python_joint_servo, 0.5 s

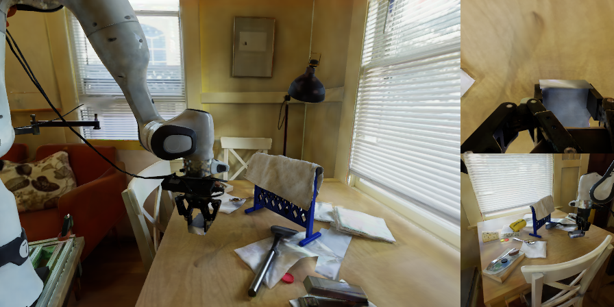R joints 6 10 4 -147 -1 157 -42, 435 77 70, -2 1 -100, -79 61 2, 49. Camera 286 -528 430, 38 90 -21, 92 -39 1
arm.servo_j([0.101, 0.177, 0.063, -2.574, -0.009, 2.735, -0.728])
arm.gripper.move(0.049)

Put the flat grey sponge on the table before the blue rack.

arm.servo_j([0.162, 0.238, 0.069, -2.617, -0.038, 2.853, -0.634])
arm.gripper.move(0.009)
